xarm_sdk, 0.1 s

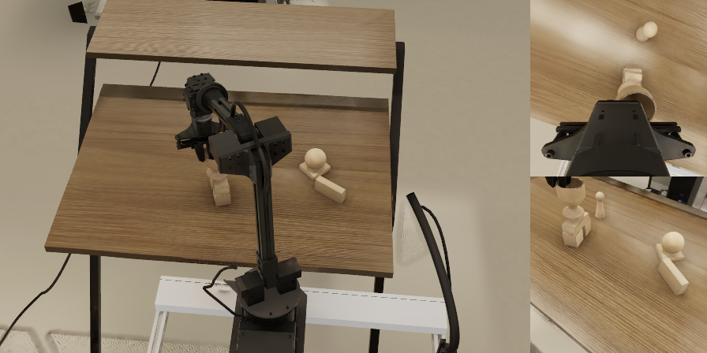R 268 133 118, 0 1 -100, 36 -93 0, 8. Camera -663 -49 1091, 67 5 -74, 7 -100 -1
arm.set_servo_cartesian([268.2, 133.0, 117.7, -179.7, -0.4, 21.2])
arm.set_gripper_position(136)

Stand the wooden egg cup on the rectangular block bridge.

arm.set_servo_cartesian([269.3, 131.0, 110.6, -179.9, 0.4, 21.1])
arm.set_gripper_position(0)
